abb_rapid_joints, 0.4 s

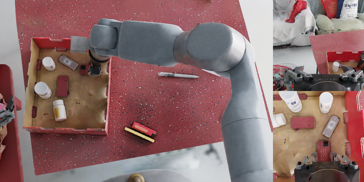R joints 20 86 -95 59 72 -33 -23, 521 79 22, 6 25 -97, 98 -21 1, 35. L joints 101 -41 -54 -126 -52 32 1, 425 334 242, 80 -20 -56, -24 -97 0, 101. Camera 110 0 1279, 24 -4 -97, -18 -98 0
T_ROB_R: MoveAbsJ [20.2,85.8,-94.9,58.6,72.0,-33.5,-22.6], vmax, fine, tool0;
T_ROB_R: g_MoveTo 35.3;
T_ROB_L: MoveAbsJ [100.9,-40.8,-54.4,-125.7,-51.8,31.6,0.7], vmax, fine, tool0;
T_ROB_L: g_MoveTo 101.0;

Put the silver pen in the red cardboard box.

T_ROB_R: MoveAbsJ [20.9,85.5,-94.7,59.4,72.2,-34.0,-22.5], vmax, fine, tool0;
T_ROB_R: g_MoveTo 49.2;
